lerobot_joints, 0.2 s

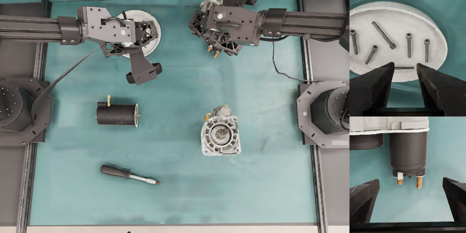R joints -21 17 10 -19 67 109, 205 -121 86, 28 -19 -94, -54 -84 1, 65. L joints 19 13 19 26 61 72, 200 134 76, 36 13 -93, -39 92 -2, 22. Camera -164 13 799, 19 -2 -98, 1 -100 2
{"right_j1.pos": -21.5, "right_j2.pos": 17.5, "right_j3.pos": 10.2, "right_j4.pos": -19.5, "right_j5.pos": 67.4, "right_j6.pos": 109.4, "right_grip.pos": 93, "left_j1.pos": 19.0, "left_j2.pos": 12.6, "left_j3.pos": 19.0, "left_j4.pos": 26.1, "left_j5.pos": 61.1, "left_j6.pos": 71.9, "left_grip.pos": 32}

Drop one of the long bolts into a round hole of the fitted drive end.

{"right_j1.pos": -21.5, "right_j2.pos": 17.5, "right_j3.pos": 10.2, "right_j4.pos": -19.5, "right_j5.pos": 67.4, "right_j6.pos": 109.4, "right_grip.pos": 95, "left_j1.pos": 19.1, "left_j2.pos": 15.4, "left_j3.pos": 19.7, "left_j4.pos": 26.8, "left_j5.pos": 59.9, "left_j6.pos": 70.7, "left_grip.pos": 30}
